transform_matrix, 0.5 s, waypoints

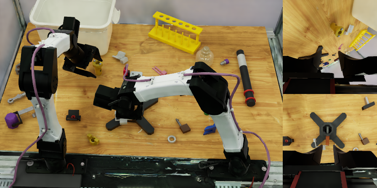R 179 60 91, 68 -6 -73, -8 -100 0, 36. L 373 207 116, 38 -23 -89, 85 -30 44, 62. Camera -668 0 1199, 64 2 -77, 3 -100 0
right matrix: 0.729 -0.081 0.680 0.179 -0.057 -0.997 -0.058 0.060 0.683 0.003 -0.731 0.091; gripper: 0.036
left matrix: 0.373 0.846 0.381 0.373 0.924 -0.303 -0.233 0.207 -0.081 0.439 -0.895 0.116; gripper: 0.062

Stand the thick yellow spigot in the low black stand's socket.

right matrix: 0.710 -0.094 0.698 0.182 -0.056 -0.995 -0.077 0.057 0.702 0.015 -0.712 0.099
left matrix: 0.071 0.981 0.181 0.414 0.923 0.005 -0.385 0.214 -0.378 0.194 -0.905 0.122
